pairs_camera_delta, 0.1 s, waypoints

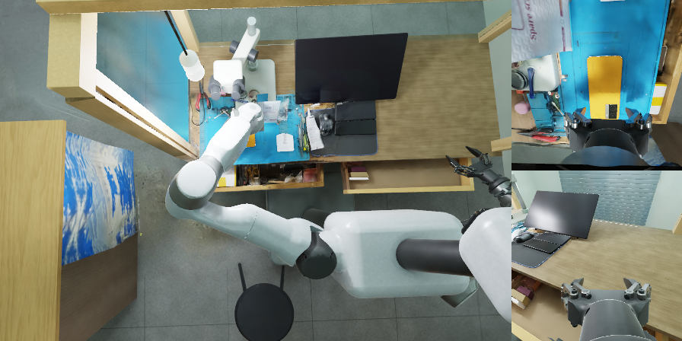R 800 -74 1078, -33 -68 65, 91 -41 4, 89. L -112 -133 1142, -29 10 95, 6 99 -8, 89. Camera 1164, 0 -10 -100

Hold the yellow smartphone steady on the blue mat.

L: position x=-1 y=-1 z=+21 rotation rx=+0.2 ry=+0.1 rz=+0.1
